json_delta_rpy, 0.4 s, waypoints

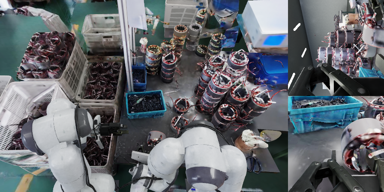R 269 17 84, 91 -19 -37, -21 -98 -1, 58. L 329 144 189, 0 -100 0, 0 0 -100, 80. Camera -99 47 1163, 57 -1 -82, -2 -100 -1

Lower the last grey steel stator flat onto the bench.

{"right": {"position": {"x": 1.0, "y": 1.5, "z": -10.3}, "rotation": {"roll": 0.0, "pitch": 0.5, "yaw": -0.2}, "grip": 0.65}}
